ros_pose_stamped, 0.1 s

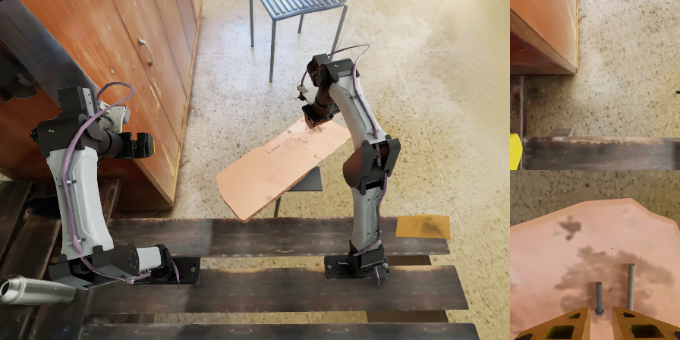R 427 -190 29, 11 2 -99, 43 -90 3, 13. L 269 346 148, 45 -1 -89, 2 -100 2, 94. Camera -123 12 749, 47 0 -88, -2 -100 -1
right_pose: {position: {x: 0.4273, y: -0.1898, z: 0.0288}, orientation: {x: 0.973, y: 0.222, z: 0.056, w: 0.002}}
right_gripper: {position: 0.0126}
left_pose: {position: {x: 0.2692, y: 0.3464, z: 0.1480}, orientation: {x: 0.973, y: 0.013, z: 0.232, w: 0.008}}
left_gripper: {position: 0.0944}

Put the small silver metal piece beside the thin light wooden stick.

right_pose: {position: {x: 0.4046, y: -0.1951, z: 0.0882}, orientation: {x: 0.968, y: 0.221, z: 0.123, w: -0.001}}
right_gripper: {position: 0.0121}
